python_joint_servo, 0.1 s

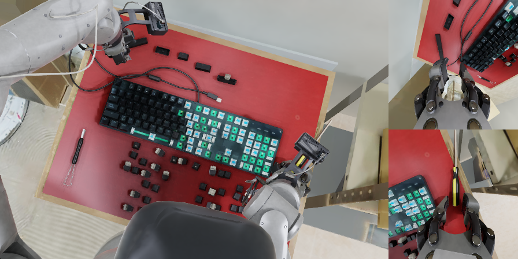R joints -101 -98 76 -119 -110 32 67, 355 -195 19, 53 -22 -82, -40 -92 -1, 32. L joints -30 -62 60 -75 -14 -30 -36, 500 259 113, 7 -12 -99, -86 -50 0, 24. Camera 182 7 1218, 17 5 -99, 26 -96 0
right.servo_j([-1.758, -1.710, 1.322, -2.075, -1.915, 0.565, 1.177])
right.gripper.move(0.032)
left.servo_j([-0.520, -1.080, 1.041, -1.302, -0.236, -0.520, -0.628])
left.gripper.move(0.024)

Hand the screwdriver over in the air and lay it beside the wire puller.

right.servo_j([-1.752, -1.690, 1.316, -2.070, -1.909, 0.573, 1.180])
right.gripper.move(0.000)
